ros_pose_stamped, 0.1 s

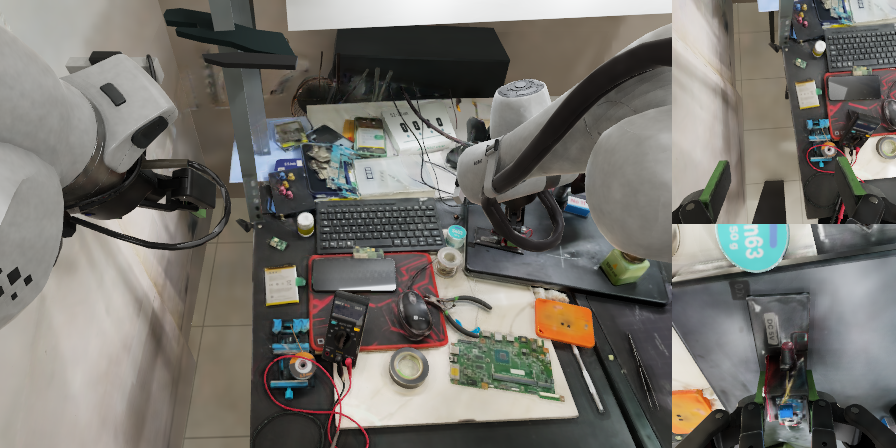R 589 -335 60, -8 -25 -97, 96 -29 0, 33. L 346 231 402, 48 -2 -88, 1 -100 3, 91. Camera 0 29 795, 64 0 -77, 1 -100 1
right_pose: {position: {x: 0.5886, y: -0.3355, z: 0.0602}, orientation: {x: 0.797, y: 0.589, z: -0.107, w: 0.076}}
right_gripper: {position: 0.0331}
left_pose: {position: {x: 0.3455, y: 0.2312, z: 0.4019}, orientation: {x: 0.969, y: 0.008, z: 0.247, w: 0.013}}
left_gripper: {position: 0.0906}

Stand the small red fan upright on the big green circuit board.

right_pose: {position: {x: 0.5886, y: -0.3356, z: 0.0601}, orientation: {x: 0.798, y: 0.588, z: -0.107, w: 0.077}}
right_gripper: {position: 0.0001}
